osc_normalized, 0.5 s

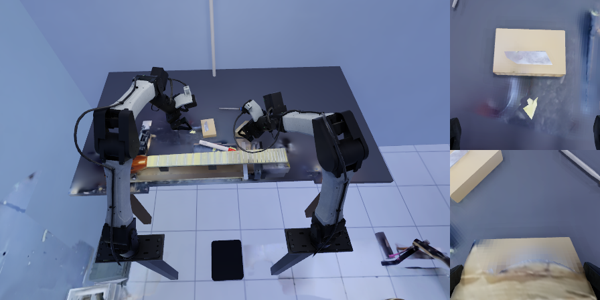R 443 -108 62, 45 54 -71, 74 -67 -4, 87. L 476 136 90, 10 -56 -82, -98 -18 1, 98. Camera -173 10 838, 55 -2 -84, -4 -100 0

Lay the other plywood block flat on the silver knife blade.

[0.070, 0.306, -0.032, 0.271, -0.142, 0.483, -0.50, 0.000, 0.000, 0.000, 0.000, 0.000, 0.000, -1.00]
